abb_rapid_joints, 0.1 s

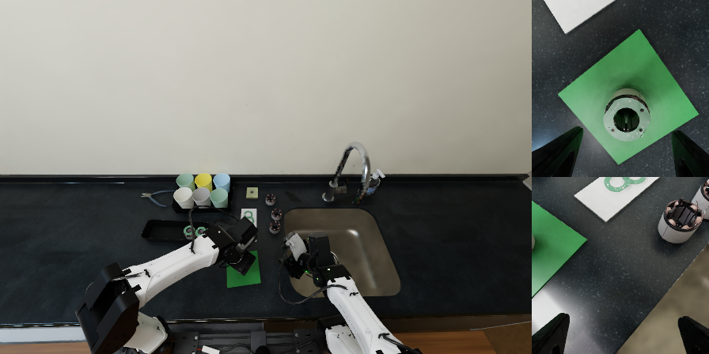R joints 9 58 25 -18 -25 -28, 248 -142 84, 49 50 -72, 71 -70 -1, 74. L joints -45 90 63 -50 -2 -9, 233 27 93, 18 -14 -97, -58 -81 1, 66. Camera -42 -38 849, 66 -3 -75, -2 -100 2
T_ROB_R: MoveAbsJ [8.8,58.4,25.2,-18.1,-24.8,-27.9], vmax, fine, tool0;
T_ROB_R: g_MoveTo 73.9;
T_ROB_L: MoveAbsJ [-44.8,90.4,63.2,-49.7,-2.3,-9.2], vmax, fine, tool0;
T_ROB_L: g_MoveTo 65.9;

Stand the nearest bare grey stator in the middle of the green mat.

T_ROB_L: MoveAbsJ [-45.0,91.4,62.3,-49.4,-2.5,-9.5], vmax, fine, tool0;
T_ROB_L: g_MoveTo 66.0;
